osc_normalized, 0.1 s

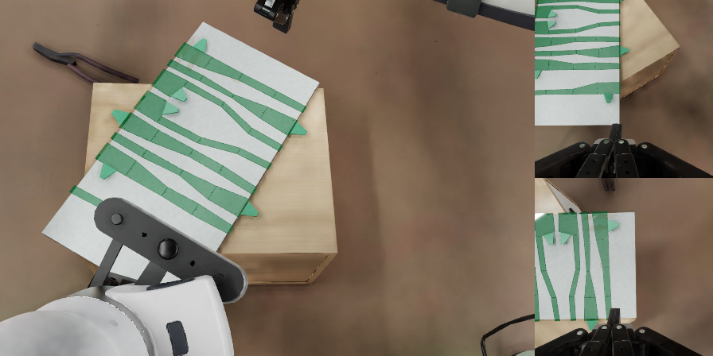R 454 -83 347, -2 0 -100, 86 -50 -1, 1. L 94 40 352, 33 -17 -93, -50 -86 -2, 0. Camera 0 1 917, 38 -10 -92, -2 -100 10

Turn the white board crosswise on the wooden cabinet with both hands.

[0.003, 0.001, 0.000, 0.000, 0.000, 0.000, 0.99, 0.002, -0.001, 0.001, 0.000, 0.000, 0.000, 0.99]
